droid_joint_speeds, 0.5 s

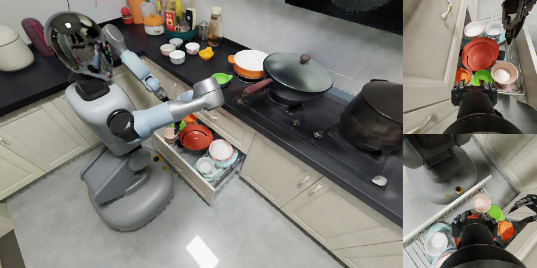R joints -129 -62 70 115 26 -8 -32, 309 -49 353, -10 24 -97, 61 78 14, 40. L joints 131 51 -62 -110 -61 14 -3, 451 101 328, 32 -38 -87, -95 -8 -32, 54. Camera -108 -725 1334, 43 43 -79, 72 -70 1

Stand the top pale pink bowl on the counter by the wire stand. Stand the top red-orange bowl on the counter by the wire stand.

[-0.29, -0.13, 0.06, -0.13, -0.06, -0.13, 0.12, 0.61, 0.27, 0.12, -0.07, 0.27, 0.04, -0.09, -0.02, 0.48]
